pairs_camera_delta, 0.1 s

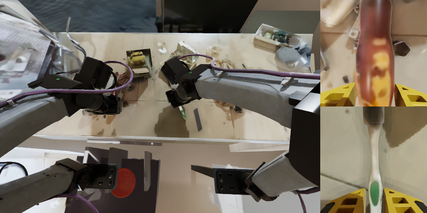R 72 -29 582, -6 14 99, 94 -34 11, 15. L -185 1 520, 2 12 99, 100 1 -2, 35. Camera 548, -2 -36 -93

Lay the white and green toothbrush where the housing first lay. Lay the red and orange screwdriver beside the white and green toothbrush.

R: position x=-2 y=-1 z=-1 rotation rx=+0.6 ry=+0.0 rz=+0.1 grip=+19 | L: position x=+0 y=+0 z=+0 grip=-35
